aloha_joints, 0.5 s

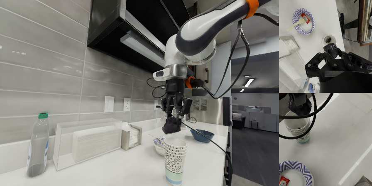R joints 10 -4 -1 -118 0 113 -67, 522 89 226, -1 1 -100, -98 21 1, 45. Camera 316 453 299, 76 -65 8, -65 -75 6
[0.180, -0.069, -0.013, -2.057, 0.004, 1.973, -1.177, 0.50]

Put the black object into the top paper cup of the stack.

[0.180, -0.077, -0.010, -2.058, -0.013, 1.974, -1.130, 0.06]
